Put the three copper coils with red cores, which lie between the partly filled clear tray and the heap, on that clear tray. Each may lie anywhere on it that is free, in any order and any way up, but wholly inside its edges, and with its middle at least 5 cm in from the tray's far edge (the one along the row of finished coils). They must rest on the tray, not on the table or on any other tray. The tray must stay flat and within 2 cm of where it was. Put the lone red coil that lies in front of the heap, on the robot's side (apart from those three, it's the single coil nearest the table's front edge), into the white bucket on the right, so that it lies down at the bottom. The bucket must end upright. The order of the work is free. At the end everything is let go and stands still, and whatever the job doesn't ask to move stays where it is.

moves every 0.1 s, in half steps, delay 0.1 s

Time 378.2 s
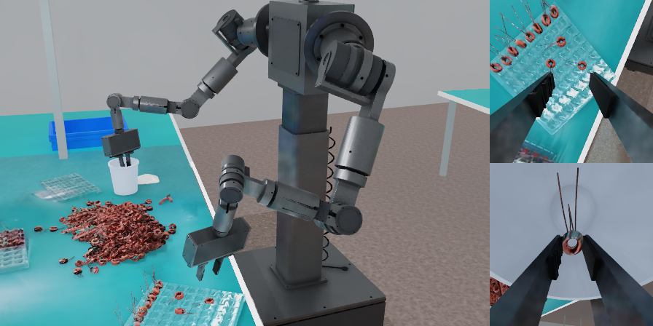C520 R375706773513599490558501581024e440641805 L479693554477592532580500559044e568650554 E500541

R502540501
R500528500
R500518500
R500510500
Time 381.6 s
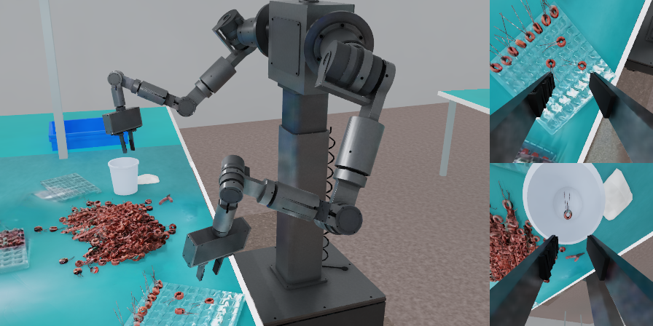C520 R378680774514599490559500581036e437638803 L479693554477592532580500559044e568650554 E500541

hold
hold
hold
hold
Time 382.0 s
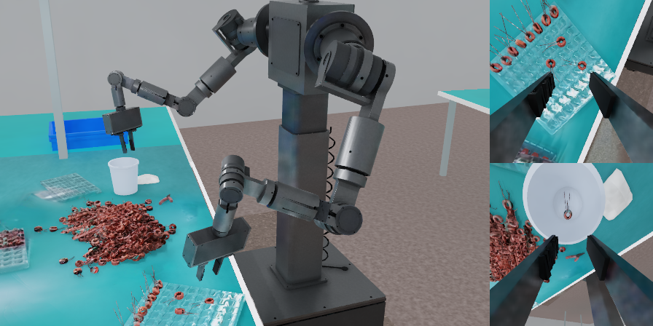C520 R378680774514599490559500581036e437638803 L479693554477592532580500559044e568650554 E500541

done
